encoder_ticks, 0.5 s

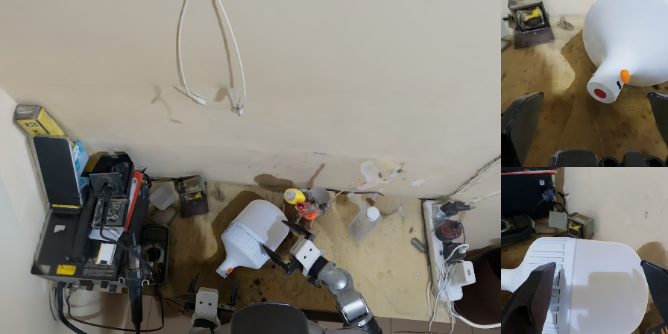R joints 4 -27 13 -42 17 30 23, 243 -32 153, 65 73 -22, 76 -64 9, 67. L joints 52 12 -17 -44 4 6 -3, 154 110 77, 89 -19 -41, -21 -98 0, 81. Camera 10 32 1117, 39 -1 -92, -1 -100 0
2091,1737,2194,1572,2244,2387,2310,67,2644,2182,1858,1551,2094,2113,2012,81

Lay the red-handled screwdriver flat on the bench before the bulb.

2191,1728,2130,1658,2214,2082,2385,58,2658,2194,1876,1532,2073,2096,2001,81
